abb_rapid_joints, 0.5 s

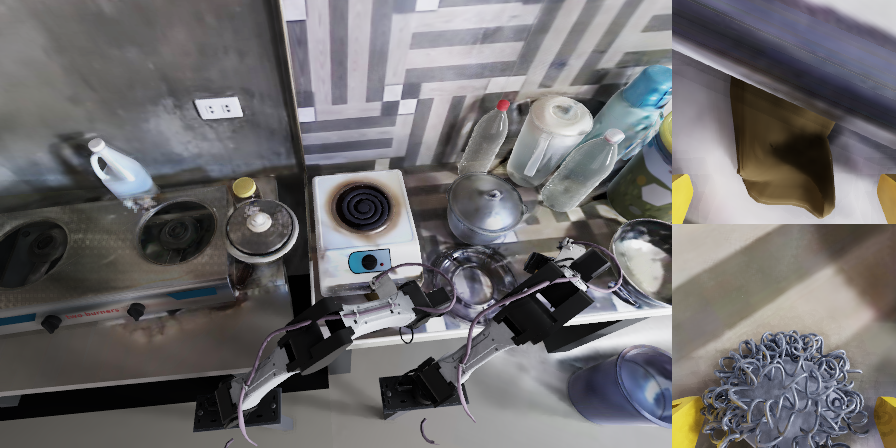R joints -63 123 76 -6 -18 -22, 283 -665 23, 54 -37 -76, -58 -82 -1, 85. L joints -71 138 109 -64 -29 -97, 221 -167 15, 45 20 -87, 43 -90 1, 93. Camera -93 -29 978, 53 -2 -85, -9 -100 -3
T_ROB_R: MoveAbsJ [-62.8,123.1,76.2,-6.0,-17.6,-21.6], vmax, fine, tool0;
T_ROB_R: g_MoveTo 85.4;
T_ROB_L: MoveAbsJ [-71.0,137.9,108.6,-63.8,-28.8,-97.3], vmax, fine, tool0;
T_ROB_L: g_MoveTo 93.3;

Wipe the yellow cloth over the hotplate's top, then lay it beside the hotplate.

T_ROB_R: MoveAbsJ [-62.8,123.1,76.2,-6.1,-17.3,-21.6], vmax, fine, tool0;
T_ROB_R: g_MoveTo 86.1;
T_ROB_L: MoveAbsJ [-71.0,138.0,107.2,-63.7,-29.2,-96.5], vmax, fine, tool0;
T_ROB_L: g_MoveTo 63.0;
